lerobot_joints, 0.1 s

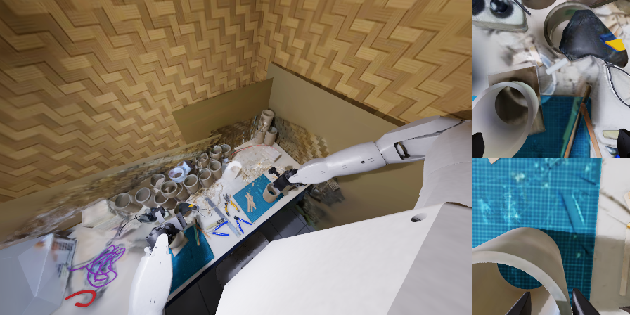R joints -32 -78 90 109 -95 -17 -29, 315 -395 131, 26 3 -97, 8 -100 -1, 27. L joints -9 33 -21 -116 78 54 -59, 442 213 229, 42 0 -91, 0 -100 0, 89. Torso joints -132. Base. Head -35 56. Camera 184 14 944, 46 -33 -82, -58 -81 0
{"right_j1.pos": -31.6, "right_j2.pos": -78.4, "right_j3.pos": 89.7, "right_j4.pos": 109.2, "right_j5.pos": -94.7, "right_j6.pos": -16.5, "right_j7.pos": -29.3, "right_grip.pos": 30, "left_j1.pos": -8.8, "left_j2.pos": 32.6, "left_j3.pos": -20.9, "left_j4.pos": -115.9, "left_j5.pos": 77.6, "left_j6.pos": 54.1, "left_j7.pos": -59.3, "left_grip.pos": 99, "t1.pos": -132.3, "forward.pos": 0.0, "left.pos": 0.0, "turn_left.pos": 0.0, "pan.pos": -35.2, "tilt.pos": 55.5}

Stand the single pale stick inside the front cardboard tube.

{"right_j1.pos": -32.3, "right_j2.pos": -83.3, "right_j3.pos": 88.9, "right_j4.pos": 114.4, "right_j5.pos": -95.0, "right_j6.pos": -16.0, "right_j7.pos": -27.5, "right_grip.pos": 31, "left_j1.pos": -8.8, "left_j2.pos": 32.6, "left_j3.pos": -20.9, "left_j4.pos": -115.9, "left_j5.pos": 77.6, "left_j6.pos": 54.1, "left_j7.pos": -59.3, "left_grip.pos": 99, "t1.pos": -132.3, "forward.pos": 0.0, "left.pos": 0.0, "turn_left.pos": 0.0, "pan.pos": -35.2, "tilt.pos": 55.6}
